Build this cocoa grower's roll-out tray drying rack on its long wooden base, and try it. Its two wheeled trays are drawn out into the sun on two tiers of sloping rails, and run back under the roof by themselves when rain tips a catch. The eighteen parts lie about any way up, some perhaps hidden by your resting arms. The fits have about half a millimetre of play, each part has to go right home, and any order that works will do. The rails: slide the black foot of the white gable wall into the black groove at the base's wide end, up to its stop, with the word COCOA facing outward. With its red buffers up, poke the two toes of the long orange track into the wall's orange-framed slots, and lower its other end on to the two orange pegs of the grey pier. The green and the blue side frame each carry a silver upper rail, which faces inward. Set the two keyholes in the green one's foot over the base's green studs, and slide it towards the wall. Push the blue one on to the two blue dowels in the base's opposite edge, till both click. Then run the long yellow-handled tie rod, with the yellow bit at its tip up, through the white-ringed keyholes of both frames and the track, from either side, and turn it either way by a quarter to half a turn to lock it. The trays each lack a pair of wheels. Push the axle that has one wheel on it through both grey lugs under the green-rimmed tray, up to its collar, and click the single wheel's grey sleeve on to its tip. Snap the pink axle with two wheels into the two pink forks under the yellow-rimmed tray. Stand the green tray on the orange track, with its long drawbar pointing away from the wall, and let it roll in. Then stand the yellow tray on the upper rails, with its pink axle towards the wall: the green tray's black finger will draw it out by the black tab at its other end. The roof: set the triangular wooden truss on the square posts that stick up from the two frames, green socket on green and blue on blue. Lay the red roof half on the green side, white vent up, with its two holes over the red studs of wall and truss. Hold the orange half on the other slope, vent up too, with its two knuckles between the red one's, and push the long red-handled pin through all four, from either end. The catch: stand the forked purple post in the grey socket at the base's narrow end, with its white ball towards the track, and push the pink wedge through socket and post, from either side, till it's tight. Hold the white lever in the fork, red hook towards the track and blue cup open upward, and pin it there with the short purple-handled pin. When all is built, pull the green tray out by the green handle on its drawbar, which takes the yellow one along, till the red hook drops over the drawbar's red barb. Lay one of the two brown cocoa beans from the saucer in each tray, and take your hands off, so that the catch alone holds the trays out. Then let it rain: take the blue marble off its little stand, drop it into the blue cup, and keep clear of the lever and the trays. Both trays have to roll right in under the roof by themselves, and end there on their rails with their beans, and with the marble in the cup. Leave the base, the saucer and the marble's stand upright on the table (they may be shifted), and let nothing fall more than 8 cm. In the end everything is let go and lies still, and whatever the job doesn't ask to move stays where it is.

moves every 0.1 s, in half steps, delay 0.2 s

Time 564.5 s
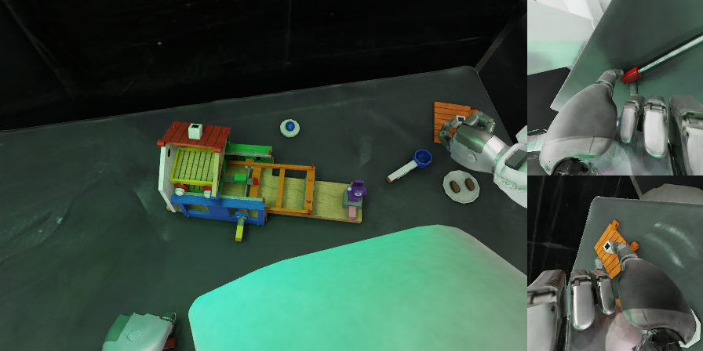C565 R612692368526537589596502471034e623636249 L458700259505600499484502599027e399596207

L506504501500500500490
L506506499498500500495
L506506499
L504504501500500500483
L500502498500500502483
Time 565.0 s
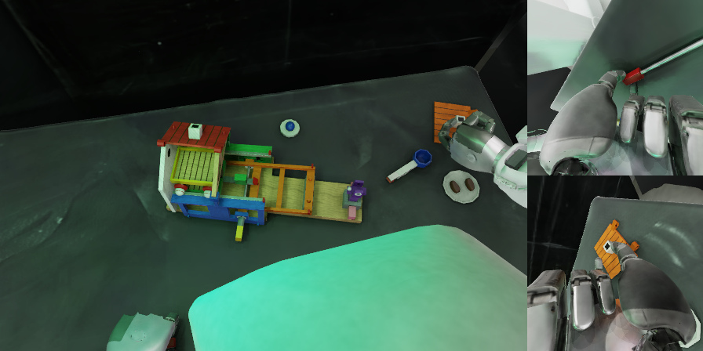C565 R612692368526537589596502471034e623636249 L459701260506600499484502599019e399597207

L500500500500500502489
L500500498500500500489
L500502498500500500489
hold
hold
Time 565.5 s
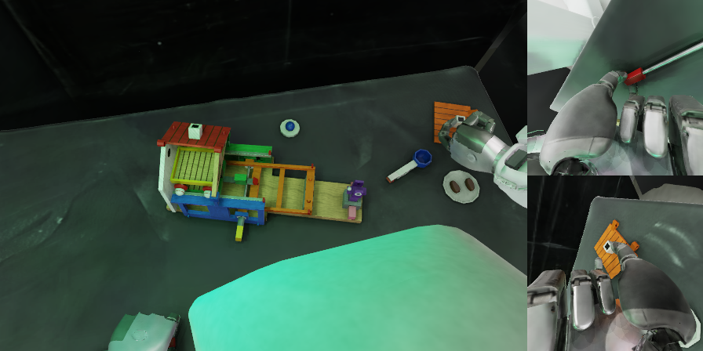C565 R612692368526537589596502471034e623636249 L459701260505600499484502599013e399598206

hold
hold
L500488500
L500476500
L500482502
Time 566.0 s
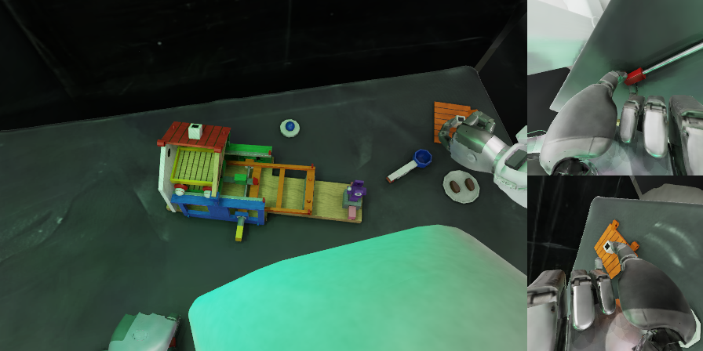C565 R612692368526537589596502471034e623636249 L459700260505600499484502599013e399598205

L498482502
L500474500
L500482500
L500492500
L500494500
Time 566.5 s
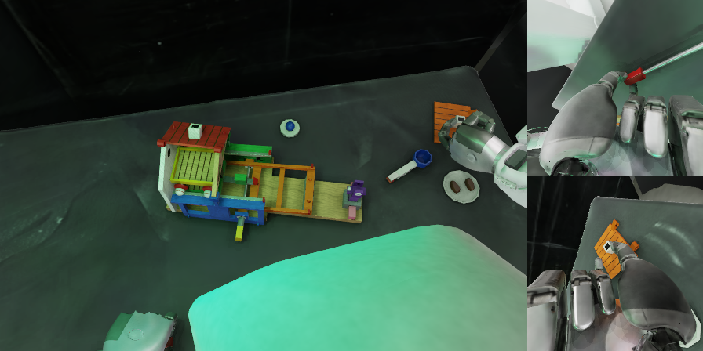C565 R612692368526537589596502471034e623636249 L459695260505600499484502599013e399595203

L500494502
hold
hold
hold
hold
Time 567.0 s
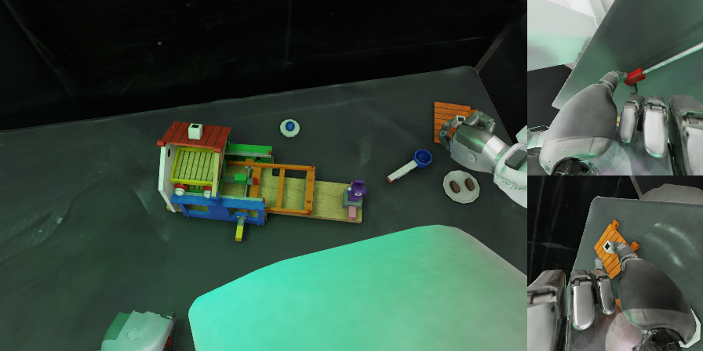C565 R612692368526537589596502471034e623636250 L459694260505600499484502599013e398594202

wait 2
R503506505
R504510509
R502512511
R502510511
R500508508498500498500
R499506506
R501506504
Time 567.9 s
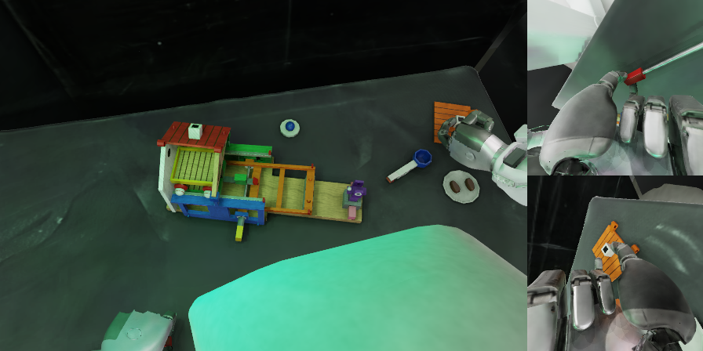C565 R613694371526537589596501471034e621637253 L459694260505600499484502599013e398594202

R503506507
R501506506
R499506506
R501506504
R501504504
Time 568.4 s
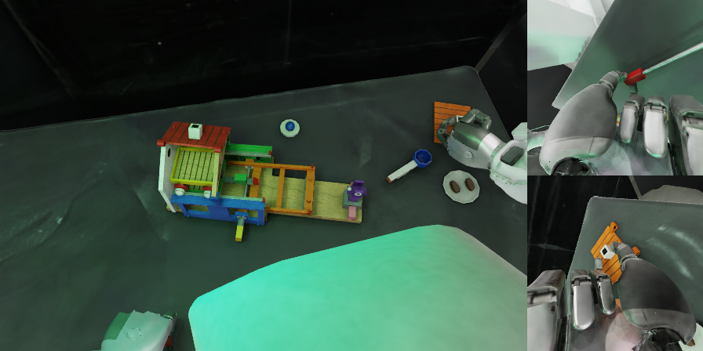C565 R614696372527538589596501471034e619637255 L459694260505600499484502599013e398594202

R501504504
R499506504
R499506506
R501504506
R499504504500500500487e502492511
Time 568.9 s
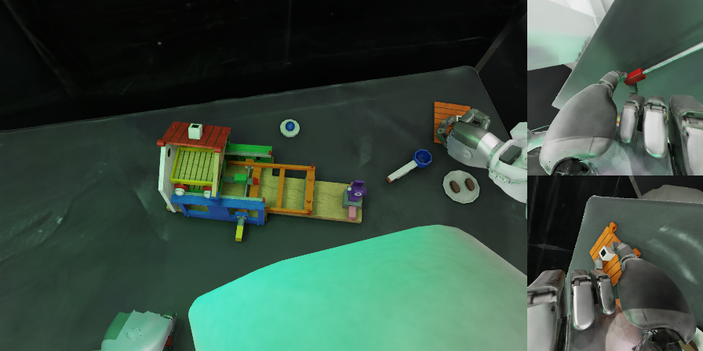C565 R614697373527538589596501471034e618637257 L459694260505600499484502599013e398594202

R498506502500500500487e502492509
R502506502500500498494
R502506502
R500502502500500500483
R500500500500500500483
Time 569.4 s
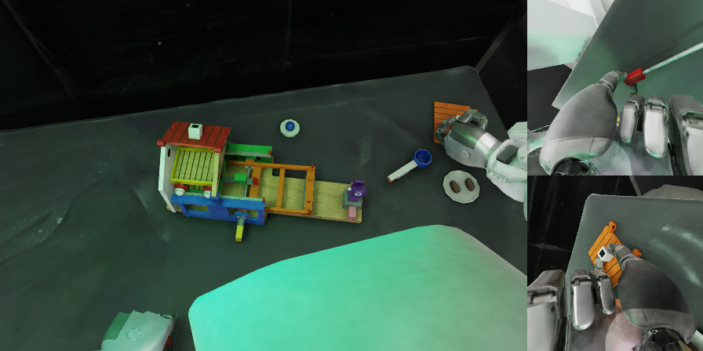C565 R614699374527538589596500471022e617636259 L459694260505600499484502599013e398594202

R500502498500500500490
R500502498500500500490
R500500500500500500490
hold
hold
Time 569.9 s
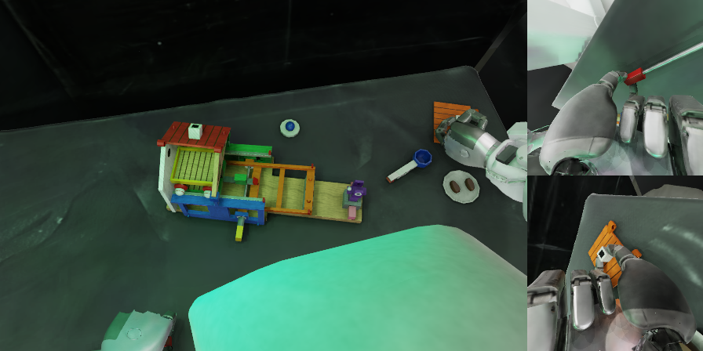C565 R614699374527537589596501471018e617636259 L459694260505600499484502599013e398594202

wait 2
R500488500
R500476500
R502482500
R502482500
R500476500
R502482500
R502490500
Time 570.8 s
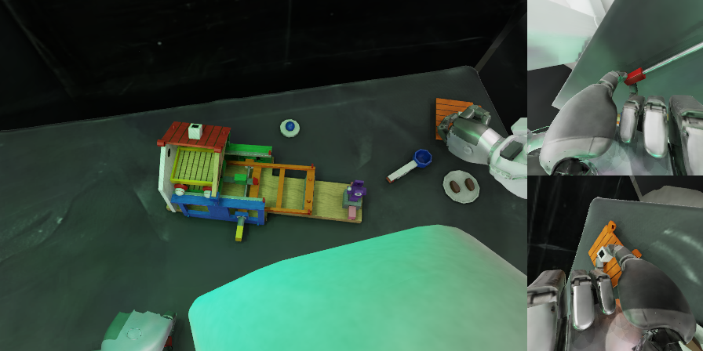C565 R613694374526538589596500471018e619635257 L459694260505600499484502599013e398594202

R500492500
R500494500
hold
hold
hold
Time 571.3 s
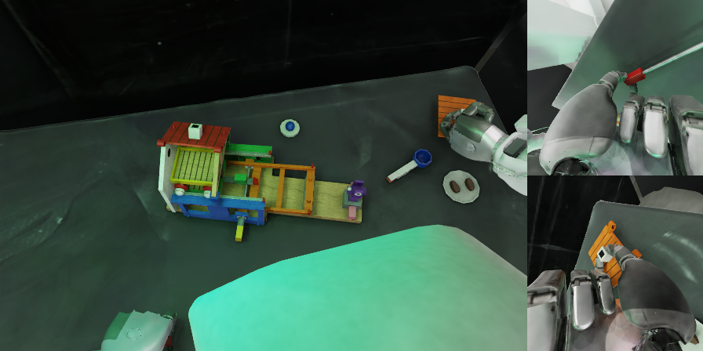C565 R614692374526537589596500471018e620634256 L459694260505600499484502599013e398594202

R485496505500498502490e497500505
R439486517501488504490e488500516
R374468531505474505490e477500530
R315446537509464506490e468498542
R267424533511454507490e459492554
R232402516513444505490e450484565
